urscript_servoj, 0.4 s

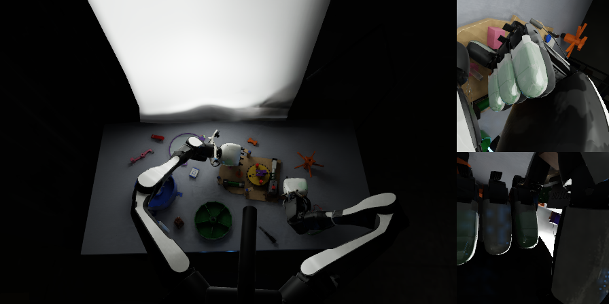R joints -50 -61 31 80 72 -121, 316 -189 24, 9 49 -86, -98 20 1, 16, tips 44 91 63, 48 52 71, 19 76 -1, 32 72 -13, 47 73 -29. L joints 30 -85 103 94 -53 20, 482 67 15, 1 -4 -100, 1 -100 4, 0, tips 16 -83 62, 20 -60 66, 9 -76 -4, 27 -74 -14, 44 -77 -30. Camera -31 42 1209, 42 2 -91, 5 -100 0
servoj([-0.8722, -1.0589, 0.5495, 1.3980, 1.2620, -2.1163]) # right
rq_move(213) # right
set_thumb([0.044, 0.091, 0.063]) # right
set_index([0.048, 0.052, 0.071]) # right
set_middle([0.019, 0.076, -0.001]) # right
set_ring([0.032, 0.072, -0.013]) # right
set_little([0.047, 0.073, -0.029]) # right
servoj([0.5283, -1.4753, 1.8058, 1.6371, -0.9199, 0.3414]) # left
rq_move(255) # left
set_thumb([0.016, -0.083, 0.062]) # left
set_index([0.020, -0.060, 0.066]) # left
set_middle([0.009, -0.076, -0.004]) # left
set_ring([0.027, -0.074, -0.014]) # left
set_little([0.044, -0.077, -0.030]) # left

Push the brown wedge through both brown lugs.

servoj([-0.8521, -1.0809, 0.5545, 1.4113, 1.2727, -2.1334]) # right
rq_move(255) # right
servoj([0.5446, -1.4812, 1.8058, 1.6669, -0.9117, 0.3274]) # left
